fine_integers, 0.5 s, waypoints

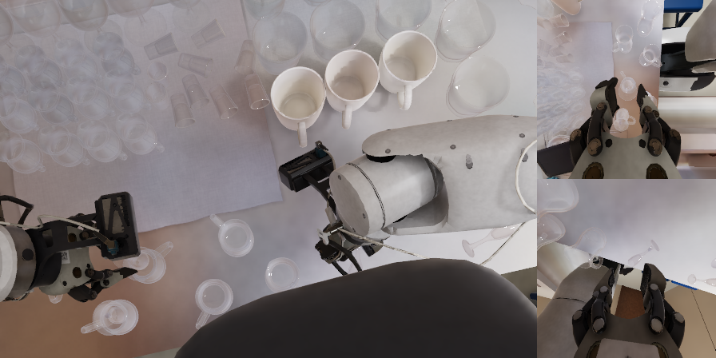R 247 -103 96, -15 12 -98, 29 -94 -16, 48. L 289 184 192, 0 -57 -82, -100 0 0, 30. Camera 189 18 971, 20 -4 -98, -21 -98 0
24732,-10254,9589,-29576,-4640,2029,4760,28906,18368,19231,18717,-18707,5853,3008

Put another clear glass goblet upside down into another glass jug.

20679,-11895,6309,-30393,5054,3005,4864,28930,18432,19186,18729,-18716,5842,0
